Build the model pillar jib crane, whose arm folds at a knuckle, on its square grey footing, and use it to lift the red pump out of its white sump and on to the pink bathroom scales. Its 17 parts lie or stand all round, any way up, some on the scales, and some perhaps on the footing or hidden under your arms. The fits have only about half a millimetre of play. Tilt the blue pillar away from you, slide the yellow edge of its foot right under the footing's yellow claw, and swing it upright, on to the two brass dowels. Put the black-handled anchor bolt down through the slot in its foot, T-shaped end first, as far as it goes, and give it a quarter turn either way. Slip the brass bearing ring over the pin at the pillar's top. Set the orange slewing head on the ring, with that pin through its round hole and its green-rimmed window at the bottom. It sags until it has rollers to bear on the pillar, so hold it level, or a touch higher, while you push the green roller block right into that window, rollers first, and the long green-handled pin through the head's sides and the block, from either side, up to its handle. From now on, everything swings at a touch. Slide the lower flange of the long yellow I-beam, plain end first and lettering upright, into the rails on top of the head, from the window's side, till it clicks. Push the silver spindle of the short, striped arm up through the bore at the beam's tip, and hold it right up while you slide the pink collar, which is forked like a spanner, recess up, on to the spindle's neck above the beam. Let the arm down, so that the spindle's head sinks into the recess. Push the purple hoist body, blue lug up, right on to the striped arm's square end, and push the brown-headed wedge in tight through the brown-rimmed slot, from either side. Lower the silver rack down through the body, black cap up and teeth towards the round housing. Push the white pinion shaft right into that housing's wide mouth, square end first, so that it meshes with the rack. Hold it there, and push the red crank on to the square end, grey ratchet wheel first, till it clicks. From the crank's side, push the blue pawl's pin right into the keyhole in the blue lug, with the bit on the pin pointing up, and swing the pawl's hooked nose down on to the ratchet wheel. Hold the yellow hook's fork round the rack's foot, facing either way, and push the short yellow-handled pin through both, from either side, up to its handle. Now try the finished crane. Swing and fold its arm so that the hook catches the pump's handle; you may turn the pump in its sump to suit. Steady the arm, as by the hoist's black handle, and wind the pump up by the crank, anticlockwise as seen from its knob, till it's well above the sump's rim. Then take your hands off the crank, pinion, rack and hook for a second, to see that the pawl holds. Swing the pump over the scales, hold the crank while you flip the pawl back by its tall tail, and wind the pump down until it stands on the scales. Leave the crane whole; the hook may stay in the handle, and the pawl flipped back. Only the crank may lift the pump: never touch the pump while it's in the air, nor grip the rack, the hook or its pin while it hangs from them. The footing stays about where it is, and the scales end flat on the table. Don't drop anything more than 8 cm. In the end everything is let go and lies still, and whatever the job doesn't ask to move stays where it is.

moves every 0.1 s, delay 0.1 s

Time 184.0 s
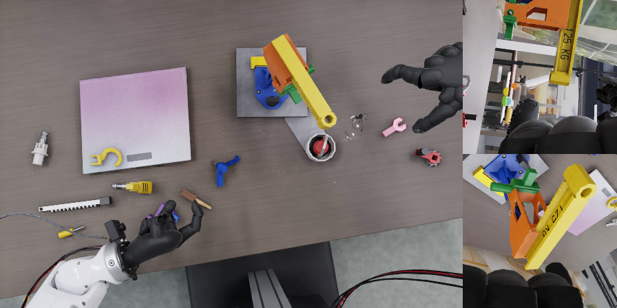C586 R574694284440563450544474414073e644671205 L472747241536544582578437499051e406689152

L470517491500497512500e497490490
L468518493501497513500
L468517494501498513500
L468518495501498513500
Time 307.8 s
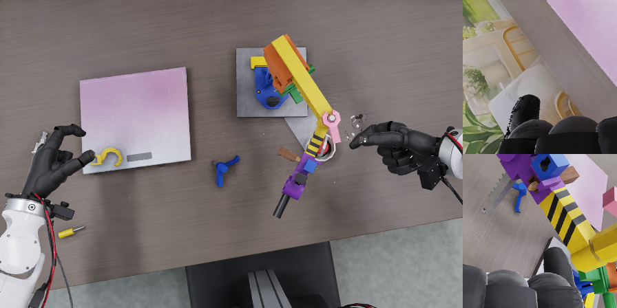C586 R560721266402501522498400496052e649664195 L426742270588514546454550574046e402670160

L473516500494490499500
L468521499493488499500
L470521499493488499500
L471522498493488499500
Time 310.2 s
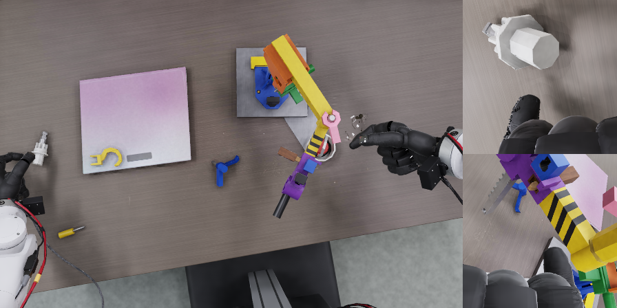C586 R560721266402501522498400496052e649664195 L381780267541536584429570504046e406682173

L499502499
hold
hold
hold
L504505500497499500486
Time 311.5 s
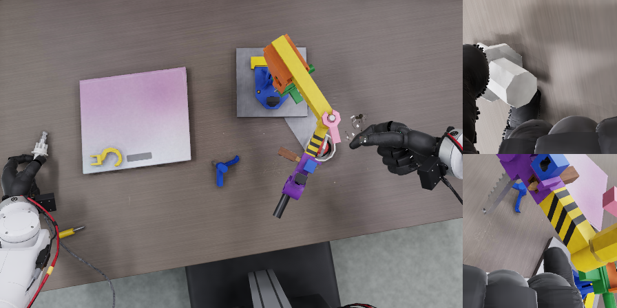C586 R560721266402501522498400496052e649664195 L384786267539539583429570500027e408685176

L500502499
L501502499
L501502500
hold
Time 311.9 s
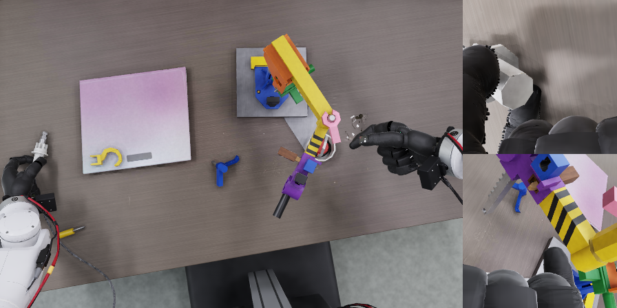C586 R560721266402501522498400496052e649664195 L384786267538540583429570499022e408685176

hold
hold
L501501499500500500479
L501501499500500500479
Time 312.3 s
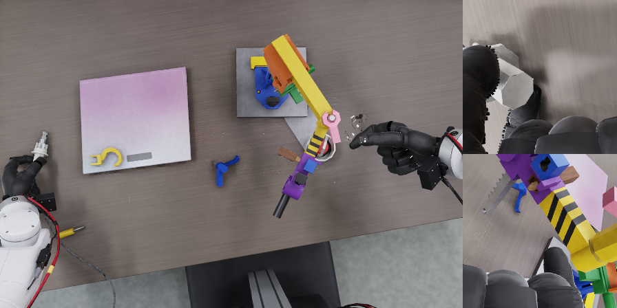C586 R560721266402501522498400496052e649664195 L384787267538540583429570499017e408685176

L500500499500500500485
L500500500500500500485
L500500500500500500486
L500497500
L500494500
L499488500
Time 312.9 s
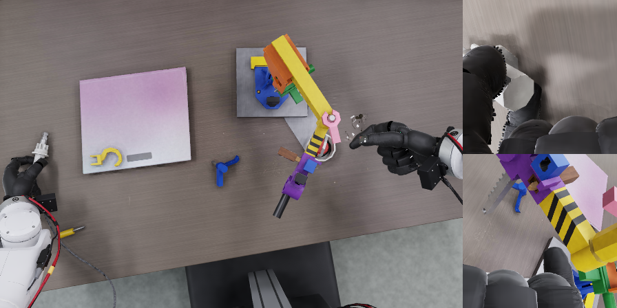C586 R560721266402501522498400496052e649664195 L385787267539540583429570499017e408684175

L498481502
L497475503
L498472504
L498480505
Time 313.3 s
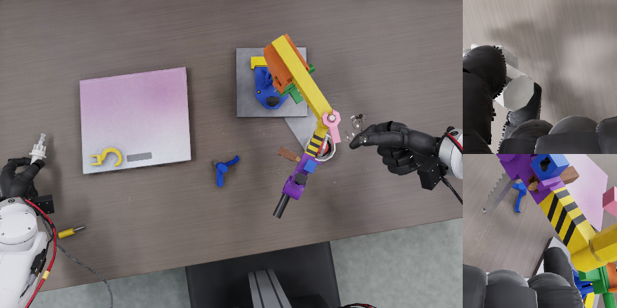C586 R560721266402501522498400496052e649664195 L385781266539541583429570499017e406681173

L499490505
L499496503
L497497502
L498497502
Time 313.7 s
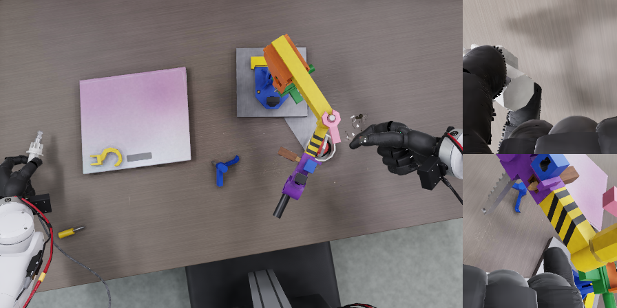C586 R560721266402501522498400496052e649664195 L385778267539540583429570499017e405679171

L498498501
L498499501
hold
hold
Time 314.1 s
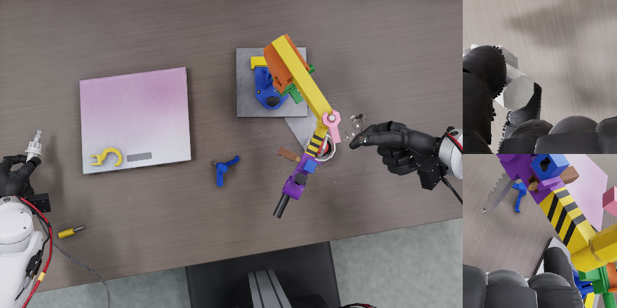C586 R560721266402501522498400496052e649664195 L384777267538540583429570499017e405679171

hold
hold
R494508500501500500489
R488515500501500500489
R483522497
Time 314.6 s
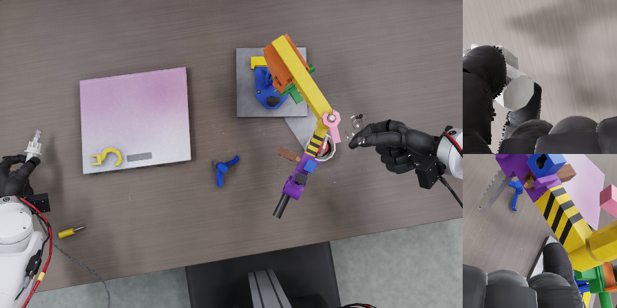C586 R558722267402500522498400494042e649664196 L384777267538540583429570499017e405679171

R482523497
R482524497
R482525498
R489516498
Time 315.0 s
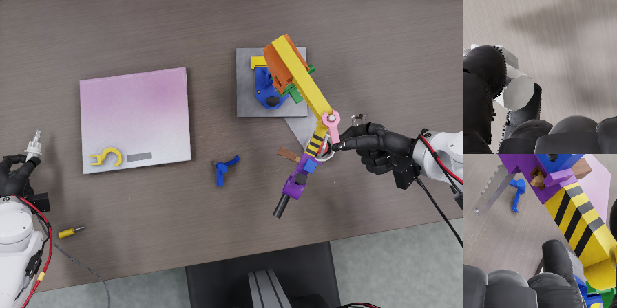C586 R551730267402500522499400494040e646664202 L384777267538540583429570499017e405679171

R489512498
R487511501
R486513499
R489509500
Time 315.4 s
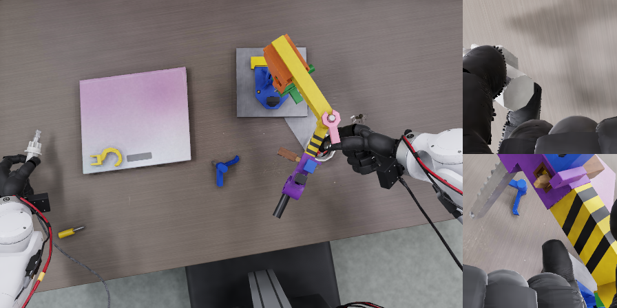C586 R546734267402500522498400495040e644665207 L384777267538540583429570499017e405679171

R490504500
R491502501
R492501501
R494501501
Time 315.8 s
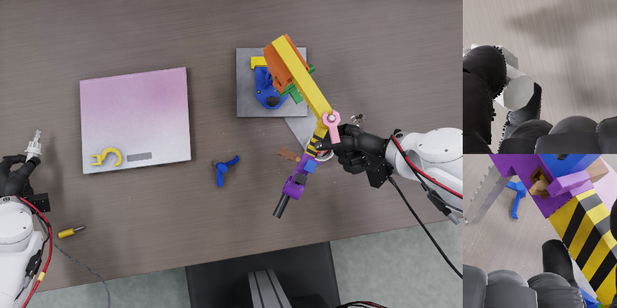C586 R542736267402501522498400495040e642666211 L384777267538540583429570499017e405679171

R494500501
R493500502
R494500502
R496500501501501501492
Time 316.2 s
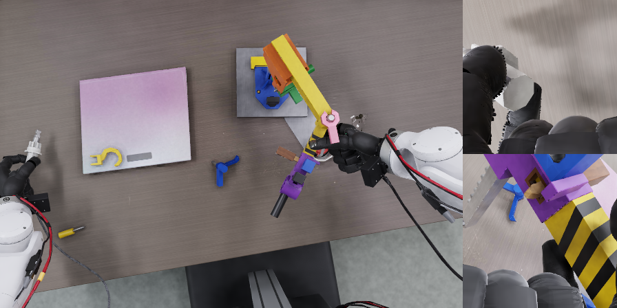C586 R540736268402501521498400496040e641666212 L384777267538540583429570499017e405679171

R498500501501501501492
hold
hold
hold
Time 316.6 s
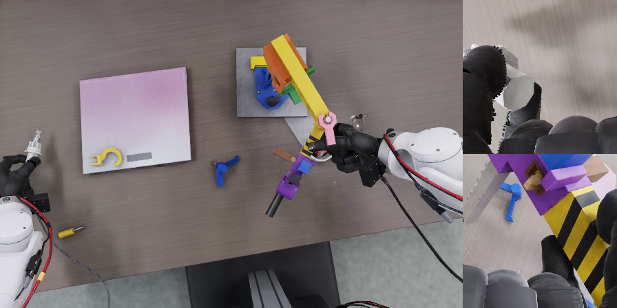C586 R539736268403500522499400495032e640666213 L384777267538540583429570499017e405679171

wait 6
R500499500500500500493
R500499500500500500493
hold
hold
hold
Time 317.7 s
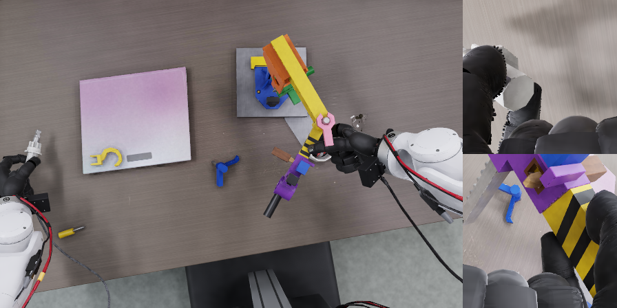C586 R539736268402500522499400495025e640666213 L384777267538540583429570499017e405679171

hold
R501500501500500500477
R500500501500500500477
R500500501500500500480
R500500500500500500480
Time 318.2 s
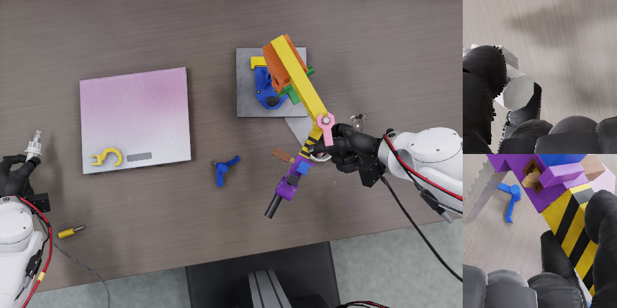C586 R539736268402500522499400495023e640666213 L384777267538540583429570499017e405679171

R500500500500500500480
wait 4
R507500503500497500490
R513500506500494500490
R520501512500492500490
R521501513500491500490
R518501512500493500490
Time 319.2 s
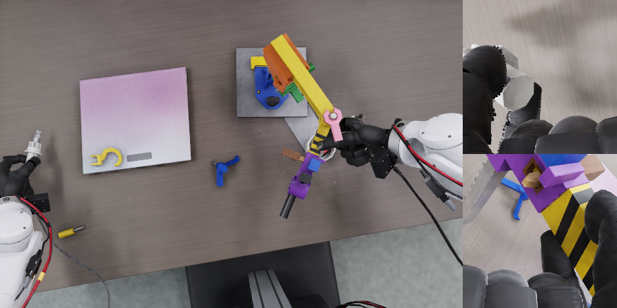C586 R545736270401500512500400495023e640666213 L384777267538540583429570499017e405679171

R514501510500495500490
R511501509500496500490
R509501508500496499490
R507501506500496499490
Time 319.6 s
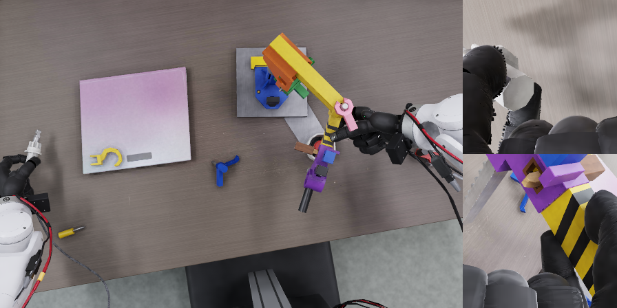C586 R550736274400499504500400495023e638665215 L384777267538540583429570499017e405679171

R506501505
R506502505500498500490
R506502504500497500490
R506501505500497500490
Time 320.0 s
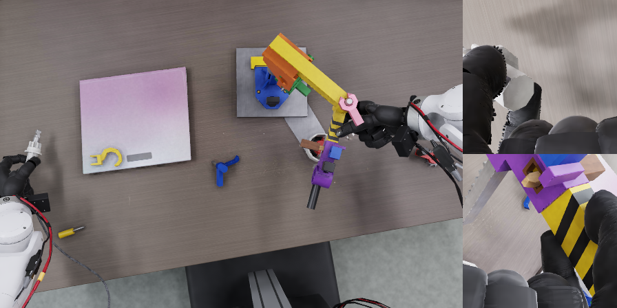C586 R553736276400500499500400495023e637665217 L384777267538540583429570499017e405679171

R504501503
R501501501
hold
hold
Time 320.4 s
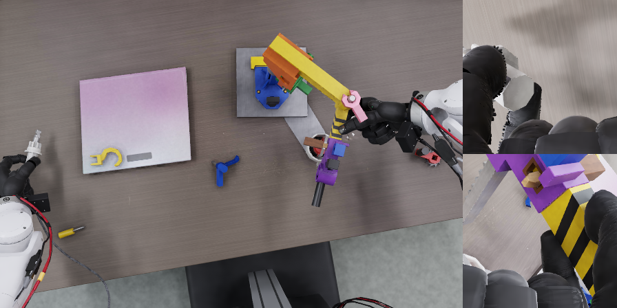C586 R554736277400500498501400495023e636665218 L384777267538540583429570499017e405678171

hold
L506491498504504502490
L512482497508507504490
L519478494511509506490
L525476495513511507490
L529479494512511506490
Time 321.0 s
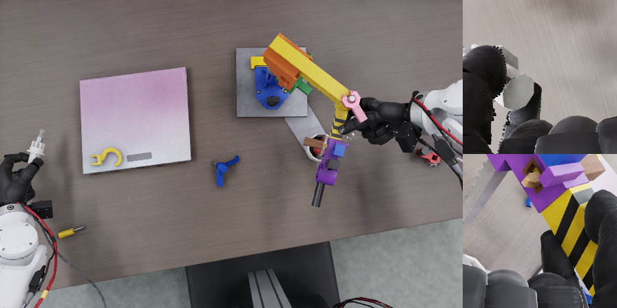C586 R554736277400500498501400495023e636665218 L390769267545532584424563517017e403676166

L529481494512511506490
L530481495513511507490
L530482494513511507490
L531483494512511506490
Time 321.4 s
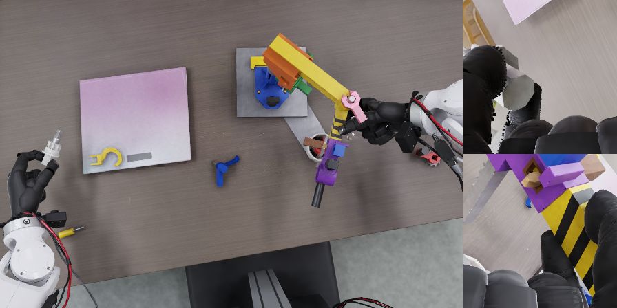C586 R554736277400500497501400495023e636665218 L402760265556521580423549541017e402675162

L531484494512510507490
L532484495512510507490
L533486496512510506490
L522492498507507503490
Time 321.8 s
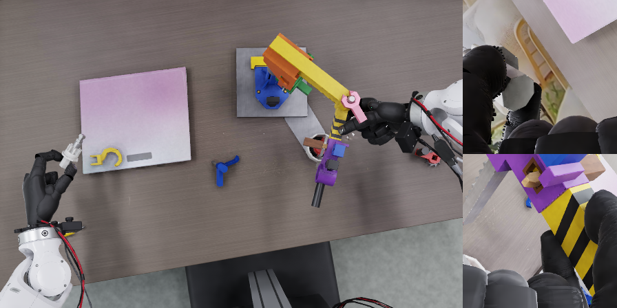C586 R554736277400500497501400495023e636665218 L415752264566513574427532560017e402675161

L522494497507507503490
L528489497510509506490
L522493498507506504490
L523493498507506504490
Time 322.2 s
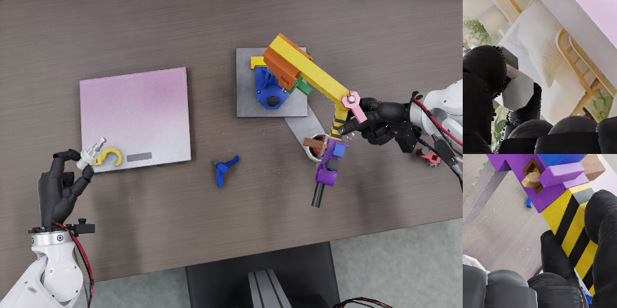C586 R554736277400500497501400495023e636665218 L425748263574509567433519571017e403677163

L530490498510509505490
L525493498508507503490
L524494499508506504490
L529493498510508506490
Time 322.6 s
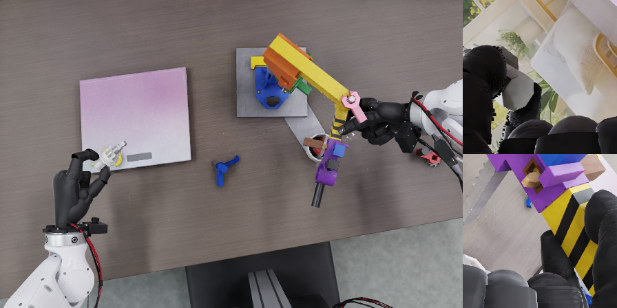C586 R554736277400500497501400495023e636665218 L435745262580505560440505580017e404679165

L525495499507507504490
L524495500507506504490
L530492500510507506490
L527494500508507504490
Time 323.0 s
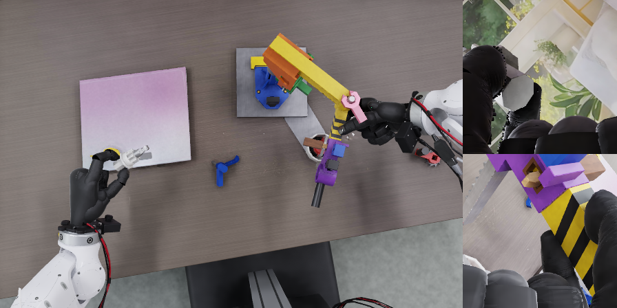C586 R554736277400500497501400495023e636665218 L447742262586505551449491586017e405682168

L525495500508507504490
L530494500510508506490
L528495500509506505490e505513504
L527496500508506504490e506514503
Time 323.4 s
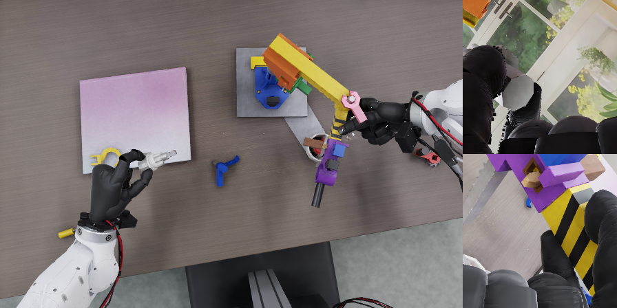C586 R554736277400500497501400495023e636665218 L459739261591505542460476589017e407685173

L531497500509507505490
L530495501509507504490
L529496501509507504490
L532496501509507505490
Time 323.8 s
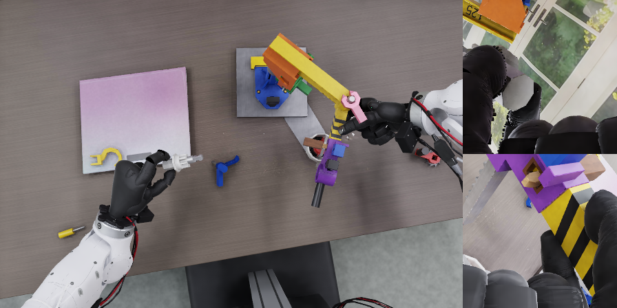C586 R554736277400500497501400495023e636665218 L471738261594506533472463588017e410690176

L531496502509507504490e509513506
L531495502509507504490e509515505
L532498502509506505490
L532497501509507505490
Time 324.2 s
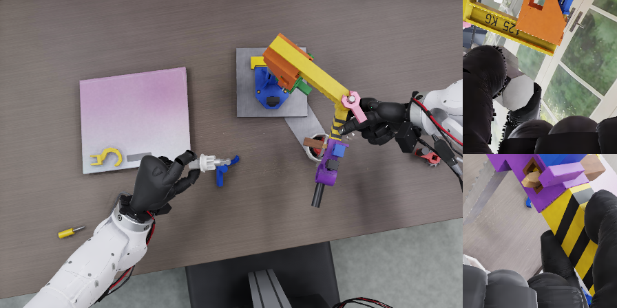C586 R554736277400500497501400495023e636665218 L485737261597509524484450585017e414695179

L532497501509507504490
L533497502510507505490
L535498502509507505490e515514510
L534499502509507504490e516514509
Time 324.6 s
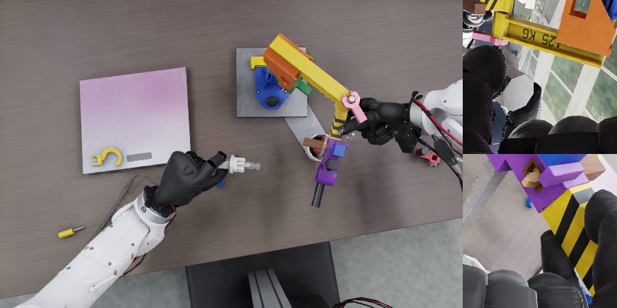C586 R554736277400500497501400495023e636665218 L501736261598515513500437578017e420700186

L534500502508506503490
L532500502508506504490
L521499502506504503490
L517500502504502502490
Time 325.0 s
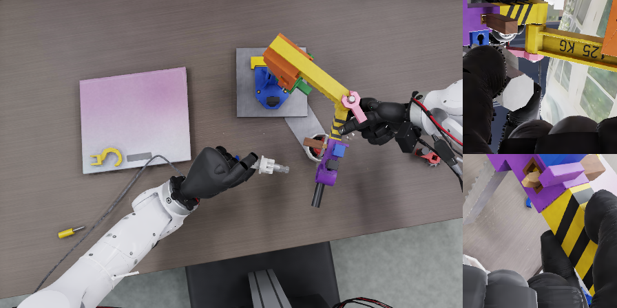C586 R554736277400500497501400495023e636665218 L512736261598518507508430571017e425703190

L517501500503502502490
L517500499502502501490e508509499
L513501499502501501490e506509497
L509501500501501500490
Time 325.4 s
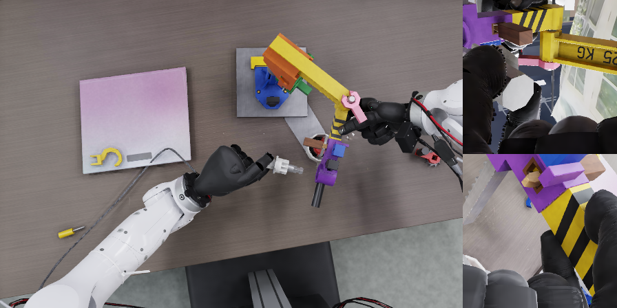C586 R554736277400500497501400495023e636665218 L519737261598520505512428568017e429705192

L505500500
L504499500
L506499499
L508498498
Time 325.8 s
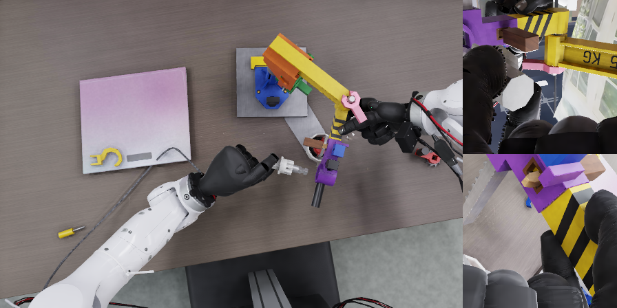C586 R554736277400500497501400495023e636665218 L521737260598521504512427568017e430707192

L509498498e503506496
L507499498e503507495
L504498498
L502499499
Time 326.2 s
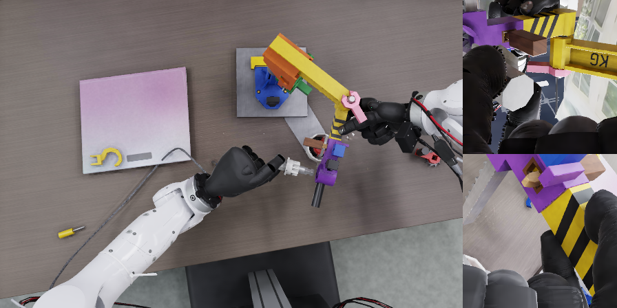C586 R554736277400500497501400495023e636665218 L524737260598521504513427568017e431708191

hold
hold
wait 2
L500499501501500501490
L501499503502500502490
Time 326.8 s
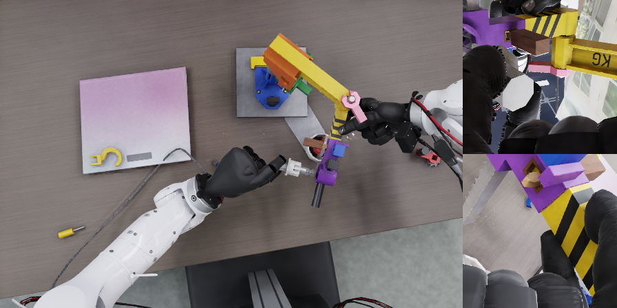C586 R554736277400500497501400495023e636665218 L525737260598520504513427567017e431709191

L502499502
L503499501
L504500499
L505499499
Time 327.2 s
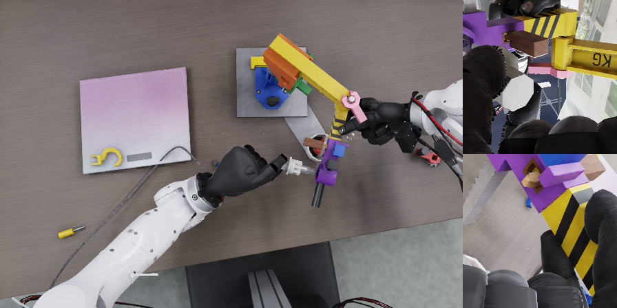C586 R554736277400500497501400495023e636665218 L525737260597522504514426566017e431708191

L506499498
L506499498
L507500497
L508500497
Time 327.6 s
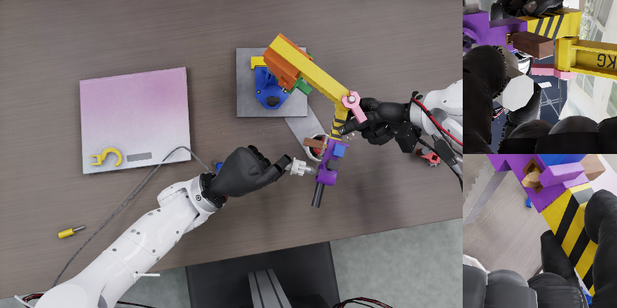C586 R554736277400500497501400495023e636665218 L527737260597522504514426566017e432709191

L509500497
L509500497
L509500497e503505496
L508500497e503505496
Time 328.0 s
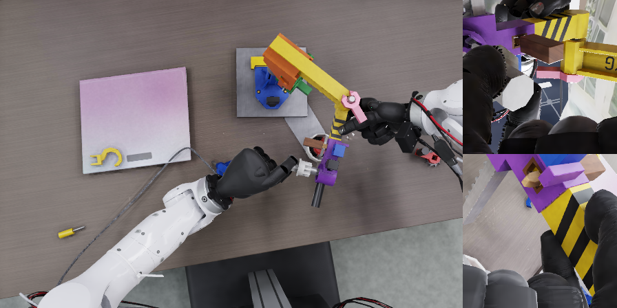C586 R554736277400500497501400495023e636665218 L530737259597522504514426566017e433710192

L508499497
L508499497
L506499498
L505500498
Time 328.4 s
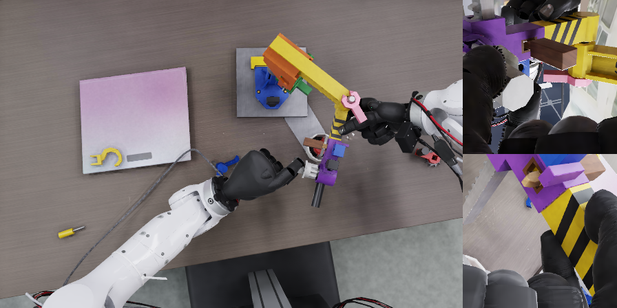C586 R554736277400500497501400495023e636665218 L533737258597522504514426566017e434711191

L507500498
L506500498
L503500498
hold
